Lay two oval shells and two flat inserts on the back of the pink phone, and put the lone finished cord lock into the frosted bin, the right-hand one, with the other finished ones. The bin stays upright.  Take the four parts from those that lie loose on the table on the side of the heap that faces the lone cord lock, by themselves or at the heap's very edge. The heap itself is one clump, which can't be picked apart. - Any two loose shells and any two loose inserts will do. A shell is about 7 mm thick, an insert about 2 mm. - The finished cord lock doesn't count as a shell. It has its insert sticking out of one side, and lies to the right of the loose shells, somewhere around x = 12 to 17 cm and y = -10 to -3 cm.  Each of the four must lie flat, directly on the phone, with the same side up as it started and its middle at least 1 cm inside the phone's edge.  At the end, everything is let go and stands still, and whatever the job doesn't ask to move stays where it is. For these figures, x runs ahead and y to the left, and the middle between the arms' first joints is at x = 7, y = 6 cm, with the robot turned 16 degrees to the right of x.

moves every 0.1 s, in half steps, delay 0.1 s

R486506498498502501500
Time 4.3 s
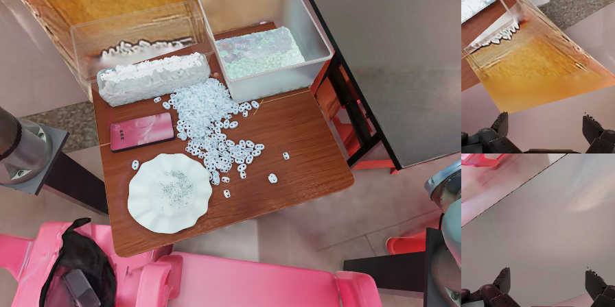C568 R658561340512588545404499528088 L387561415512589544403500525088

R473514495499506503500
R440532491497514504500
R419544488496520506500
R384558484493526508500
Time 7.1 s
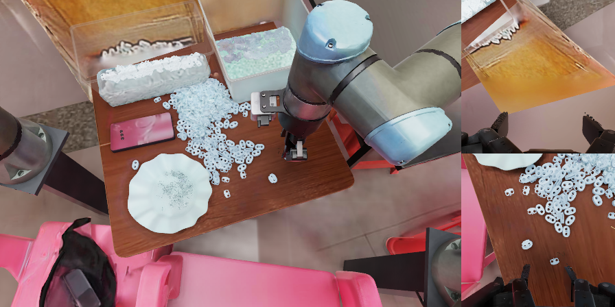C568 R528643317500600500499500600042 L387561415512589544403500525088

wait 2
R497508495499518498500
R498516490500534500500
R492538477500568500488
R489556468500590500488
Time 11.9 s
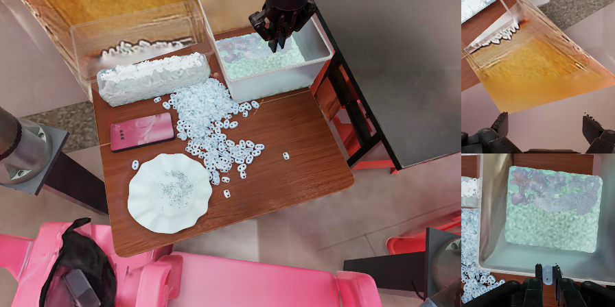C568 R523625370500600500593500537014 L387561415512589544403500525088

R499596605500504500490
R500630569
R500642522
R502630508
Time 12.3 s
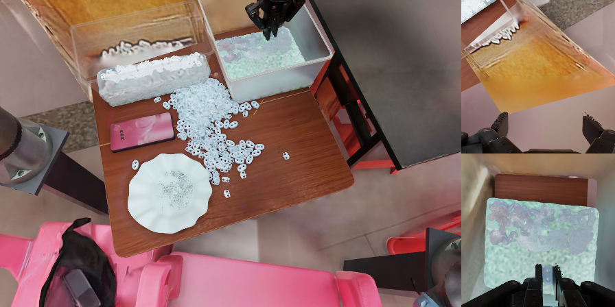C568 R522642388499600500594500535014 L387561415512589544403500525088

R501592497
R502566499
R502528499
R502514499
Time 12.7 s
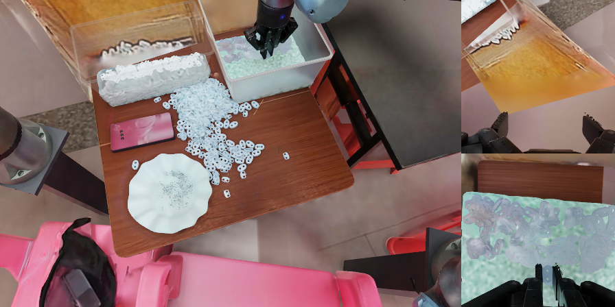C568 R522657389499600500594500535014 L387561415512589544403500525088

hold
hold
hold
R500502500500500500514
R500502500500500500509
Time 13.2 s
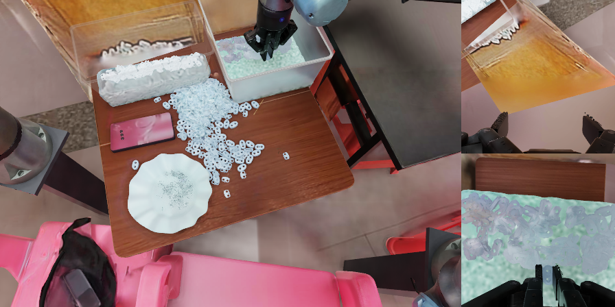C568 R522659389500600500594500535014 L387561415512589544403500525088

R500502500500500500509
hold
hold
hold
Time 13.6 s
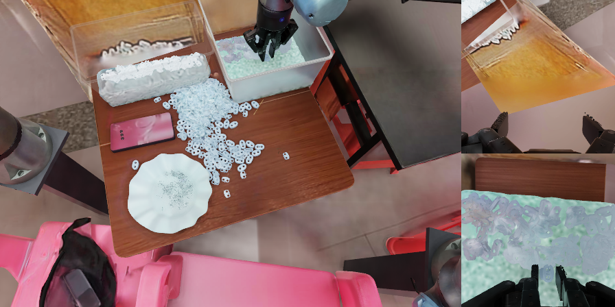C568 R522659389500600500594500535023 L387561415512589544403500525088

hold
R502486499
R502470499
R500430500
R497398504
R497364493
